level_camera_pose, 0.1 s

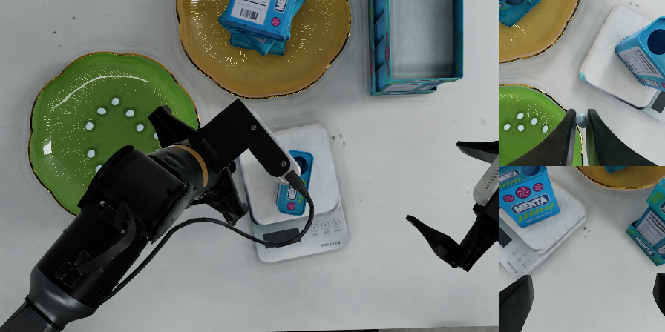R 214 647 -21, -53 77 35, 56 1 83, 99. L -52 643 16, 20 97 16, 62 0 -78, 7. Camera 805, -2 100 0, 100 2 0
R554662245447577535556501583099 L487661254520597516562500422007

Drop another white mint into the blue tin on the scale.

R554662245447577535556501583100 L497657252524595519563500422003
